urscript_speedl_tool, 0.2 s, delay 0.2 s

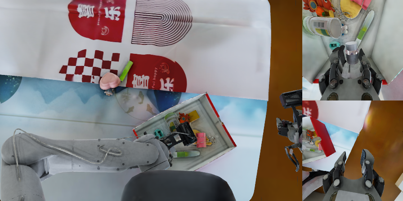R 401 1095 156, -11 87 49, 98 0 21, 46. L 49 1231 68, 22 97 11, 46 -1 -89, 39. Camera 1287, 0 98 19, 100 0 0

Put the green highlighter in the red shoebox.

speedl(in_tool([0.000, 0.000, 0.000, 0.00, 0.00, 0.00]), a=5) # right
rq_move(158) # right
speedl(in_tool([-0.001, -0.004, 0.000, 0.01, 0.00, -0.01]), a=5) # left
rq_move(149) # left
